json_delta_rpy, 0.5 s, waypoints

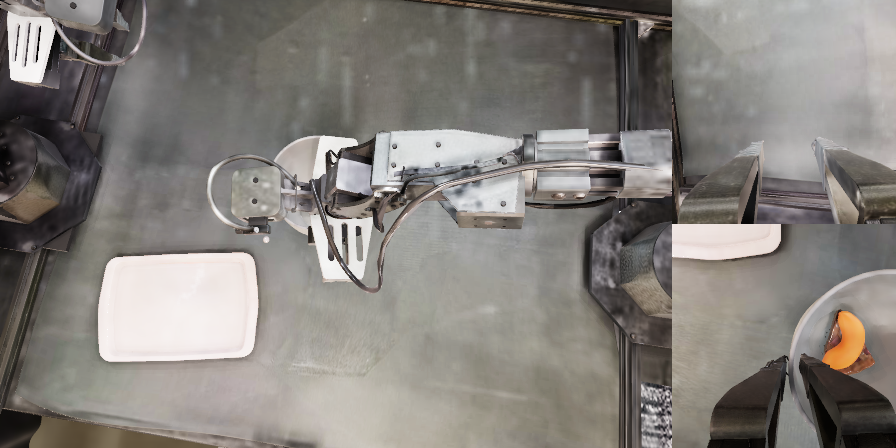R -31 17 131, -6 30 -95, 99 17 -1, 6. L 138 280 207, 25 -35 -90, -96 2 -28, 33. Camera -162 -25 698, 24 4 -97, 15 -99 0

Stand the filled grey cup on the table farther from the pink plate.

{"right": {"position": {"x": -49.3, "y": -50.8, "z": 4.4}, "rotation": {"roll": 0.6, "pitch": 0.0, "yaw": 5.0}, "grip": 0.00}, "left": {"position": {"x": -0.1, "y": 0.6, "z": -0.9}, "rotation": {"roll": 0.1, "pitch": 0.1, "yaw": 0.0}}}
